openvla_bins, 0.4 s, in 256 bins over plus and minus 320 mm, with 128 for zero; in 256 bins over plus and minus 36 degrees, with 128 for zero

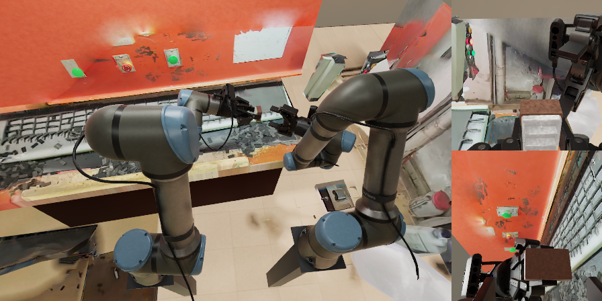R 178 -141 980, -87 -37 34, 9 55 83, 87. L 128 -153 1005, 94 12 33, 9 82 -56, 36. Camera 967, -1 -56 -83

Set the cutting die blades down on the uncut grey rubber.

127 129 129 127 124 131 255 128 128 128 128 128 128 0
